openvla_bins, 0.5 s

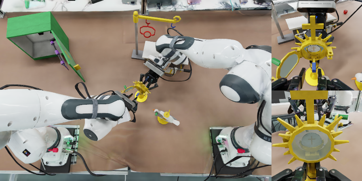R 37 -1 990, -58 80 13, -77 -59 23, 16. L -13 40 921, 48 -41 78, 80 56 -20, 26. Camera 1051, -2 -32 -95

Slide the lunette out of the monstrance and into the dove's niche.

128 128 128 128 128 128 0 128 128 129 128 128 128 77
